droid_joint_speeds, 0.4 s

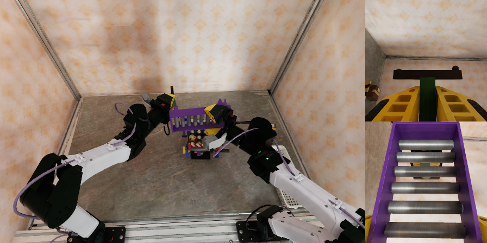R joints 24 59 38 19 -23 -95, 302 -98 317, 68 73 -3, -3 7 100, 88. L joints -29 91 55 40 5 -93, 408 22 311, 79 -61 6, -2 7 100, 16. Camera -119 16 833, 62 -4 -78, -5 -100 2

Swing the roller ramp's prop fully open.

[0.03, 0.03, 0.04, -0.02, 0.05, -0.01, 0.50, -0.01, 0.00, 0.01, -0.02, -0.12, -0.02, 1.00]
